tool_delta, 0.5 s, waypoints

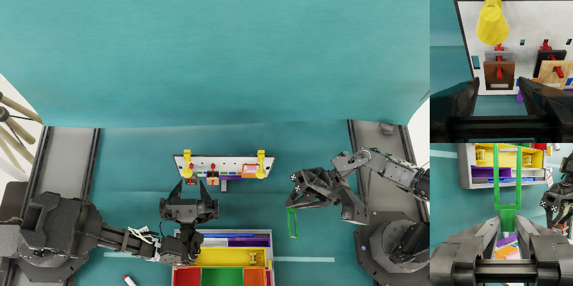R 173 827 221, -62 72 -31, -76 -64 3, 15. L -85 911 303, 2 25 97, 100 0 -2, 46. Camera 1031, -2 91 42, 100 2 0

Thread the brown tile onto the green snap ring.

R500500500500500500485 L503500501500500499475
